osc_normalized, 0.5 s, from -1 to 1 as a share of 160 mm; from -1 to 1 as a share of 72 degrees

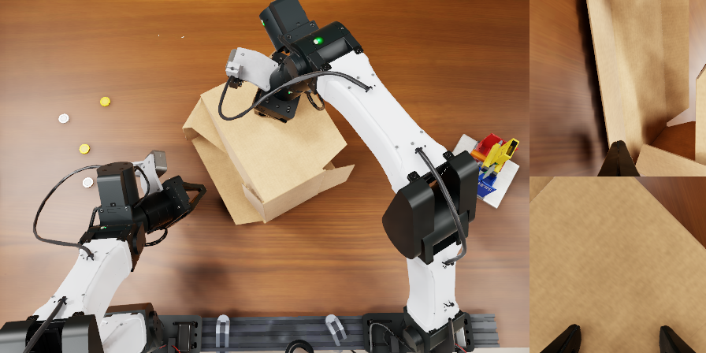R 407 30 161, 15 36 -92, 95 -30 4, 48. L 264 156 67, 50 -63 -59, 18 -60 78, 0. Camera 29 37 896, 30 -1 -95, -1 -100 0

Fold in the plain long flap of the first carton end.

[-0.003, -0.005, 0.000, 0.000, 0.004, 0.000, -0.06, 0.042, -0.014, -0.229, -0.029, 0.025, 0.010, 1.00]
